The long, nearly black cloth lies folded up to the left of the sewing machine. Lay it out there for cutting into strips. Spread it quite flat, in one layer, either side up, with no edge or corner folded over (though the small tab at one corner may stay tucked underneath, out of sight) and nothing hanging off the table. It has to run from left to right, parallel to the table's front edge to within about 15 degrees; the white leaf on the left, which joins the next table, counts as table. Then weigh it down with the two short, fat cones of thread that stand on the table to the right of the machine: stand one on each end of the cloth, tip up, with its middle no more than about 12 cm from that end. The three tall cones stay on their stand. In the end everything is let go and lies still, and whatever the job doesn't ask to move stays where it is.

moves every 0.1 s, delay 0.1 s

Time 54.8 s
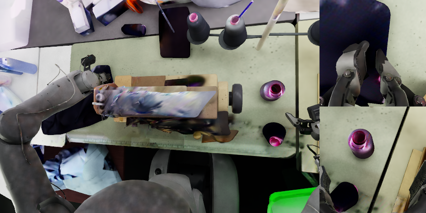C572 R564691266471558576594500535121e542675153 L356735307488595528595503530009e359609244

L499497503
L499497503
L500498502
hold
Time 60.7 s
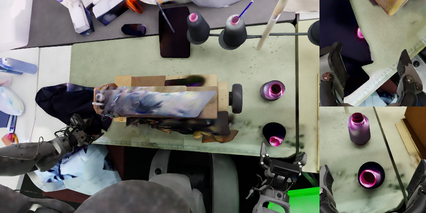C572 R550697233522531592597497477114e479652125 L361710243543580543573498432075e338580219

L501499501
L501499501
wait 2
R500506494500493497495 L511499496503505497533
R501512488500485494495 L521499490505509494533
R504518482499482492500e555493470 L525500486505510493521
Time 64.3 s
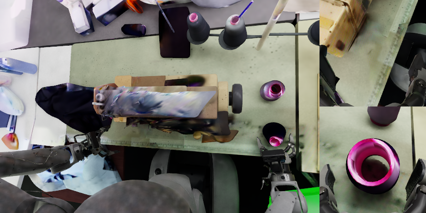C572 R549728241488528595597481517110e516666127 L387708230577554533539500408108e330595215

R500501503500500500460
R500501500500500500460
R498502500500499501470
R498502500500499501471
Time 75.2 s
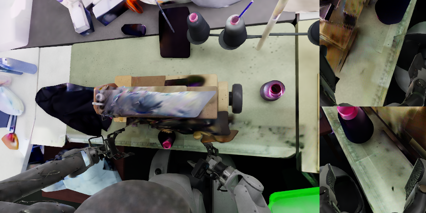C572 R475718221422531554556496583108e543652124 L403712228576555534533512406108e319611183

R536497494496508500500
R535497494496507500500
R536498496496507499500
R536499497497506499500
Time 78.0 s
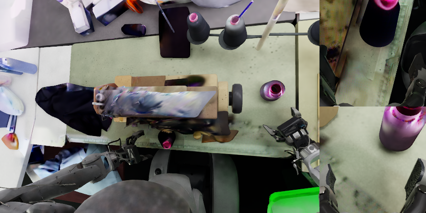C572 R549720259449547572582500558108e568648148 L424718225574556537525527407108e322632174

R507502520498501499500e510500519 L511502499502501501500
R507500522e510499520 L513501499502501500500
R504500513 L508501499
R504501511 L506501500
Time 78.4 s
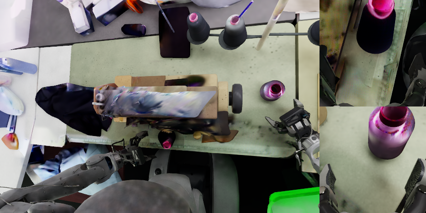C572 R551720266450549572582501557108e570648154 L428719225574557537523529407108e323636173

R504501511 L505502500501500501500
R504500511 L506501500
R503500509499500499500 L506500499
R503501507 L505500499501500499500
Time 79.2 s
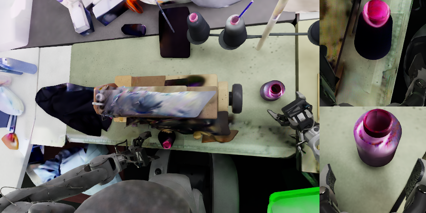C572 R553721273451550571582501557108e572650159 L431720224573557538523532408108e325639172

R502500504 L503501500
R501500502e504495503
Re504495502
hold
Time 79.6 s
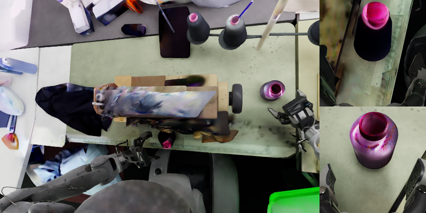C572 R553720274450550571582500557108e572650160 L432720224573557538523532408108e326640171

hold
hold
R494508509500501499500 L511509506
R487515519 L521517511500501500500
R483516525 L526520515
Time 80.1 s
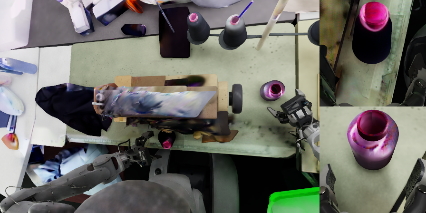C572 R551724276452551571583500556108e571652163 L436723226574557537522531408108e328645171

R485513525 L524519514
R491507518501501500500 L516512509
R494503512 L511506506
R495504510 L509506505
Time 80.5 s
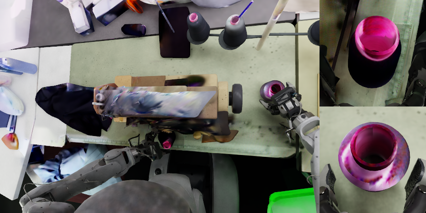C572 R547728283452550572583499556108e568658168 L443729230574557537522532408108e335655171

R496503506500500500460 L506504503500500500460
R498500503500500501460 L502501501500500500460
R500500501500500500460 L500500500500500500460
R499500501500500500466 L500500500500500500466
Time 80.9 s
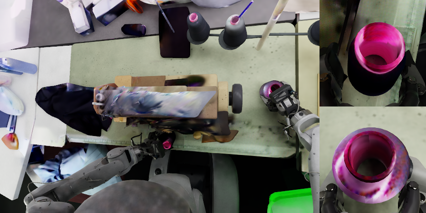C572 R546729284452550572583500556083e567660169 L444730231574557537522532408083e336657172

R499500501500500500466 L500500500500500500466
R499500501500500500466 L500500500500500500466
R499494500 L500494500
R500488500 L500488500
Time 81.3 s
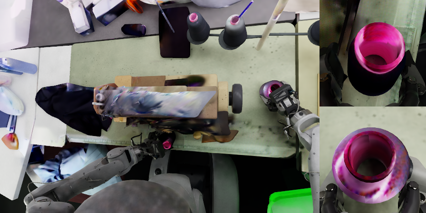C572 R546729284452551572583500556083e568659169 L444730231573557537522532408083e336656172

R501477501 L501477500
R502470501 L501470500
R501479501 L501479500
R501492500 L501492500
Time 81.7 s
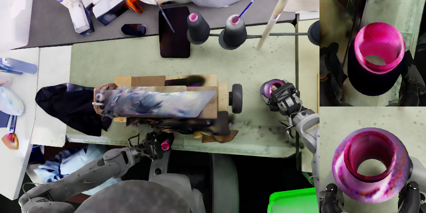C572 R546720284452550572583500556083e570656167 L444721231574557537522532408083e334654172

hold
R501497501
R501497502
R501497502
R501498501
R501498501
hold
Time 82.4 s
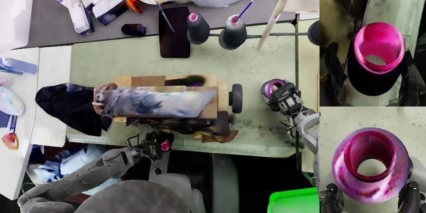C572 R546720284452551572583500556083e570655166 L444721231573557537522532408083e333653172

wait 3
R496499486501500501490 L488499501
R493499472502499502490 L476499502500498500490
R490503462501498502490 L470501503500497501490
R491504461501498501490 L471500500500497501490
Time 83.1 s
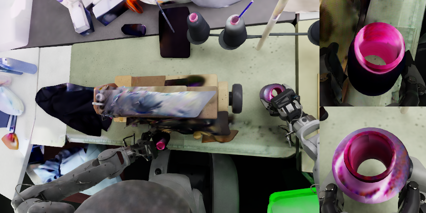C572 R544719276450547573583500556083e571652160 L437720231573556539524532408083e329647172

R491503461502498501490 L471500501500497501490
R491503461501499502490 L471500500
R491503461501499502490 L471500501500498500490
R491502461502499502490e488494471 L470501501500497501490
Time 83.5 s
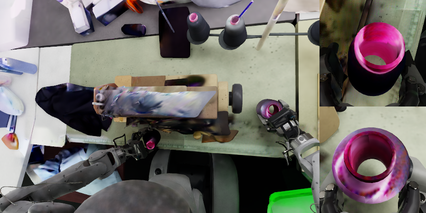C572 R541718262447543573581499559083e569647149 L426719232572556542528532409083e324637173

R491503461501499502490e487494472 L470503500499497501490
R491502462501499503490 L470502501499497501490
R491501463501499502490 L469502502
R491502462501499502490 L469501501500498501490
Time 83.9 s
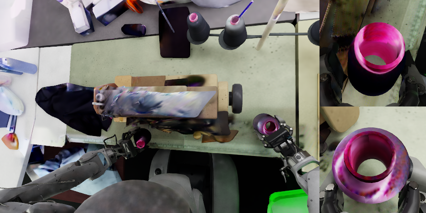C572 R537718248445539573580499561083e565644139 L414719232570556544532531410083e321628175

R488502463502498502490 L469501501500497501490
R485502465502498502490 L470502500500497501490
R479501469501498502490 L470502501500497501490
R474501473501498502490 L469502502
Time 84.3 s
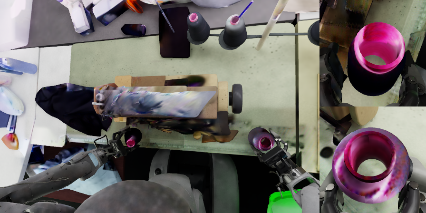C572 R532718234441535573578499563083e562640132 L402719233568555548536532412083e319619179

R468501479500497502490 L469502503499497501490
R465501484500496502490 L469502504500496502490
R463501491500496502490e489506493 L470502503500496501490
R462501496500496502490e489509494 L470502503499496501490
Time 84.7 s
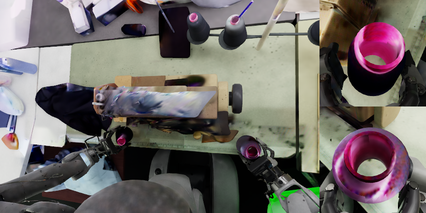C572 R519718228437534570574499567083e559639129 L391718235566555551540532414083e319612182

R462499500501497501490 L470502505499495501490
R462499502501497501490 L470502506499495501490
R462499501500496501490 L470503507499495501490
R462499502501496501490 L470502508500494501490
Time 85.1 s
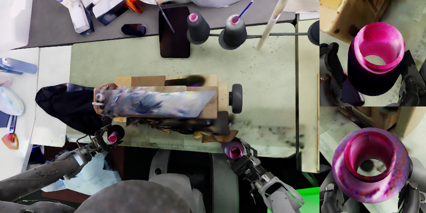C572 R504718228433533567571500571083e555643128 L379718237562556556547531417083e319608184

R462499502501496501490 L471502509500494501490
R461499501500496501490 L471502509499494501490
R461498502500496501490 L471502510500494501490
R461498502500496501490 L472502512500493501490
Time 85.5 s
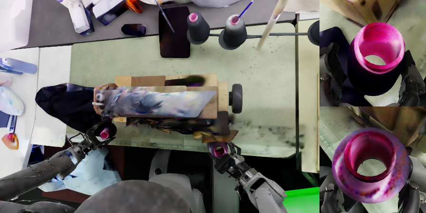C572 R487718228429533562566500575083e553649129 L367719242555556562555531423083e319607185

R462499503500495500490 L473502514500493501490
R462499503500494500490 L474501515500493501490
R462499503500494499490 L475501518500492501490
R461499503499493499490 L477500520500492501490
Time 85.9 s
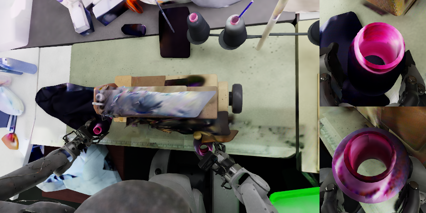C572 R473719228425535556559499581083e549656132 L357719248548557567563531429083e319607185

R460498504498493498490 L481500524501492501490
R461498505499492497490 L484500526501492500490
R461497504499491498490 L490500529501492500490
R461498504498491497490 L493501531501492500490
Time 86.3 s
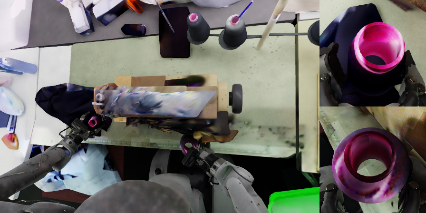C572 R460720229421540547551499586083e545663136 L351720256540557572570531436083e319609184

R461497505498492496490 L499500531501492500490
R460496506499492497490 L500500532501492500490
R462497506499491498490 L502501530501493499490
R467500505498492497490 L501502527501494500490
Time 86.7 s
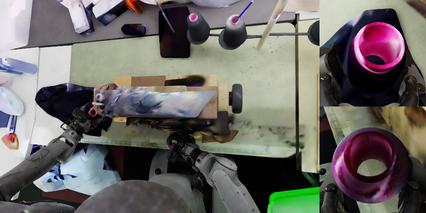C572 R445720230419546536540499592083e539671142 L351721267532557575577531444083e319615182

R475499504499495498490 L500502520501496500490
R481504502500497500490 L500505513
R487511501499497499490 L499509507501498500490
R490512500 L499510505
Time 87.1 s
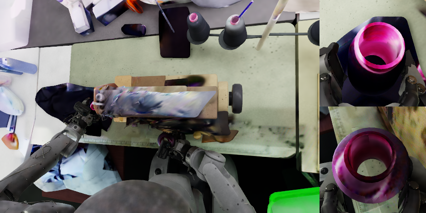C572 R438723230418549530535500594083e534676146 L352723273529557577579531447083e319622180

R492508501 L499508504
R493506499500498500490 L498506503
R494504500 L499504502
R496503500 L499504501
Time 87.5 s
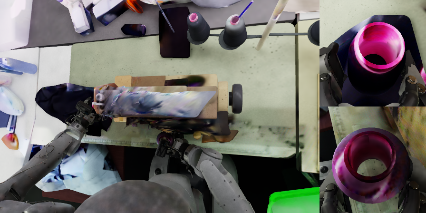C572 R436726231418550529533499594083e532677148 L352726274529556578579531448083e320626179

R497504499 L499504500
R497505499 L499505500
R497505499 L499505500
R498505499 L499504501
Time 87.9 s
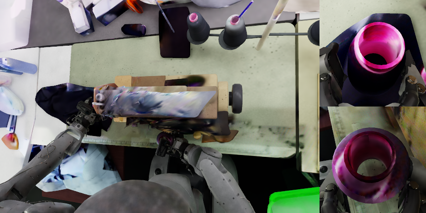C572 R436728231418550529533499594083e532678149 L351727274529556578579531448083e321628178

R498503499 L499503501
R498501499
R498499500
R498499500
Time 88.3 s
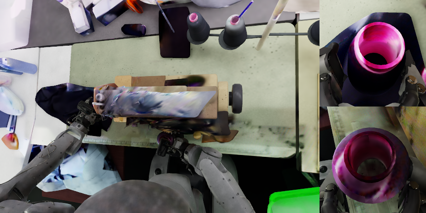C572 R436728231418549529533499594083e532678149 L351728274529556578579531448083e321628178

hold
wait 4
R500502499 L500500499499500501526
R500503499 L500500499499500501526
R500502500500500500526 L498496494500500500522
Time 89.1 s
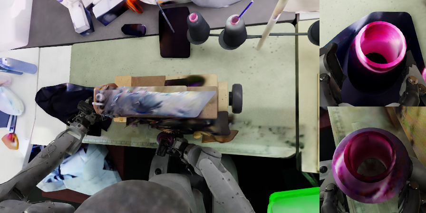C572 R436729231418549529533500595083e532678149 L351728274528557577579532448103e320627178

R500501500500500500526 L496492489500500500505
R505498498500500500522 L493488480
R511495496500500500506 L492484474
R521491492 L492485469498502499500
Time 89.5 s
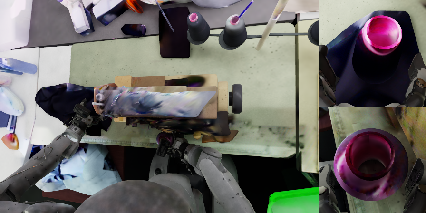C572 R437727230417549529533500595108e534677148 L349722268528555579580532449108e319618181

R526488490 L494487466496503497500
R530488488500501499500 L497489465494506495500
R531488488500502499500 L501490464493508492500
R532490488500505500500 L502492464492509491500
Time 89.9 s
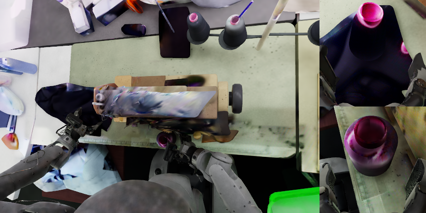C572 R447721227418548530534500594109e541670143 L349716255540556573578522441108e319605187

R533492488500507501500 L503493464492510491500
R533495486500508501500 L508494466493511492500
R534496486501508501500 L512495467493511493500
R533496485501509502500 L520498473494510494500
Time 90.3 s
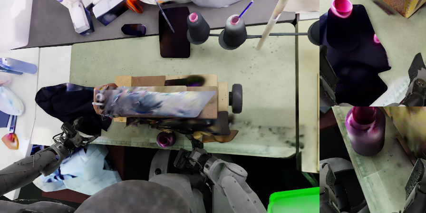C572 R461716223420544542546499589109e549658134 L354712241559556558568504427108e320600190

R534497485500509502500 L525500477496509496500
R533497485500509502500 L531501483498509498500
R533496486500509501500 L534502487499508499500
R520499489499505500500 L535502490500507499500
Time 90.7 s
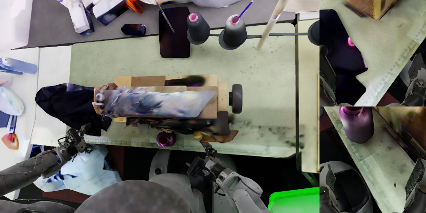C572 R473714220425540552557500582109e552648128 L364713235567556550560501420108e320600190

R507501494 L535502489500507499500
R502501499 L535502490500507500500
R502501499 L536502490500507500500
R502501499 L537502492500506499500
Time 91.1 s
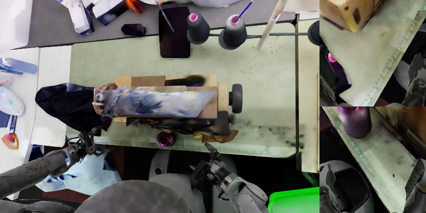C572 R474714218425541552557500582109e553644126 L380714230572556542550501413108e319603188

R502501499 L536502493499506499500
L536502494500506499500
L536502496501505499500
L537502497500504499500
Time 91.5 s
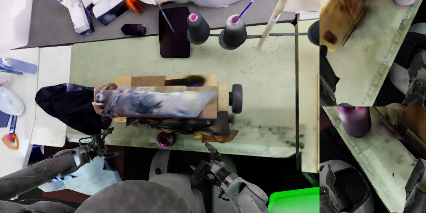C572 R475714218425541552557500582109e553644126 L392716228575556536544500410108e319608185

L537501498500505499500
L537500500501504499500
L537501501501504499500
L537501500501504499500
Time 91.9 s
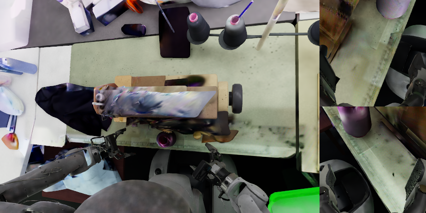C572 R475714218425541552557500582109e553644126 L408718227577556530537500407108e320620178

L536500501501503499500
L534500501501503499500
L529500500500503499500
L523500500500502500500
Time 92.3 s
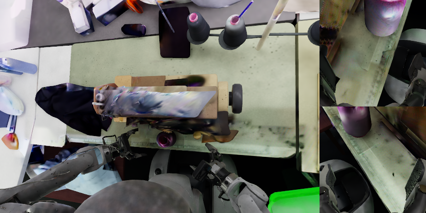C572 R475714218425541552557500582109e553644126 L419719227579555527533500406108e321630174

L514499500
L512499499500501499500
L511501499500502500500
L511501499
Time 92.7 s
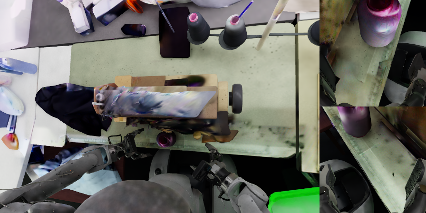C572 R475714218425541552557500582109e553644126 L424719227579555526531500405108e323635173

L509500500
L508500499500501500500
L507500499
L506500499
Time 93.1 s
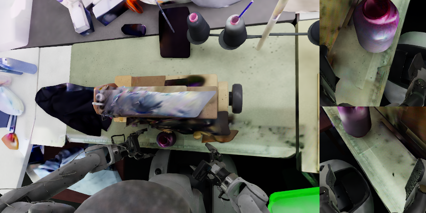C572 R475714218425541552557500582109e553644126 L427720227579556525530500405108e325639172

L506500499500501500500
L507500499
L505500500
hold
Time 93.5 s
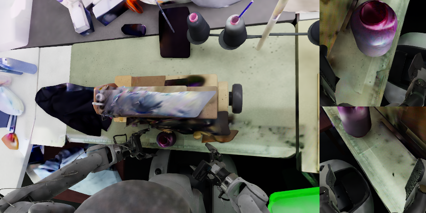C572 R475714218425541552557500582109e553644126 L430720227580555525530500404108e326641172

hold
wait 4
L512507503
L524515506500501499500
L530518508
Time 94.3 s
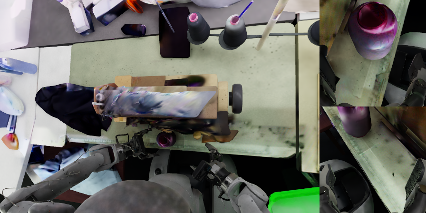C572 R475714218425541552557500582109e553644126 L434723227580555524528500404108e329646172

L527518509
L517511505
L510507504
L508507503
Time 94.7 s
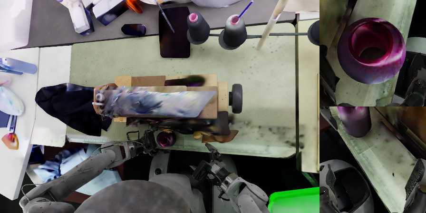C572 R475714218425541552557500582109e553644126 L442728230580555524529500404108e335656172

L506504502500500499460
L502501501500500500460
L499501501500500500460
L499501500500500500463
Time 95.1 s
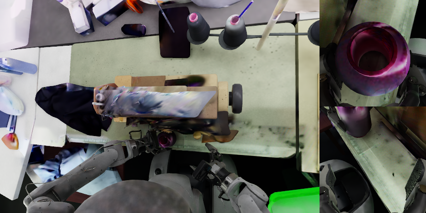C572 R475714218425541552557500582109e553644126 L443728230581554524528500404086e336657172

L499501500500500500463
L499501500500500500463
L499495500
L499489500
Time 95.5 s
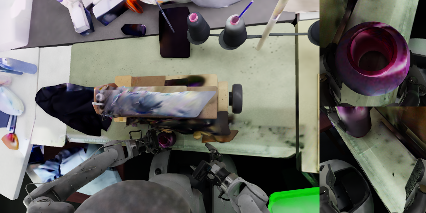C572 R475714218425541552557500582109e553644126 L443728230580555524528500404086e336656172

L500477501
L501470501
L501479501
L501492500
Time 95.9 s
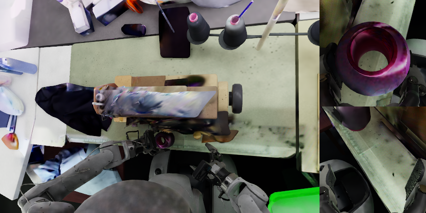C572 R475714218425541552557500582109e553644126 L443720230580554524528500404086e334654172

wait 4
L500498501
hold
hold
hold
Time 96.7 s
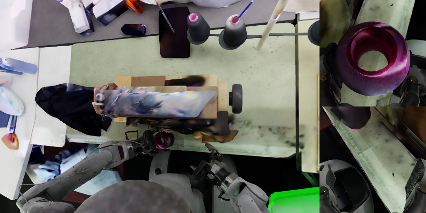C572 R475714218425541552557500582109e553644126 L443720230581554524528500404086e332651172

hold
L486499500500498500490
L471499501500495500490
L462501501500495501490
L462501500499495501490
L463501501500495501490
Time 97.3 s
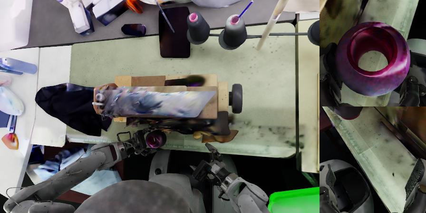C572 R475714218425541552557500582109e553644126 L430719231579554530535500406086e327642172

L463501500500495501490
L462502500499495502490
L461502500499495502490
L462502500500495501490
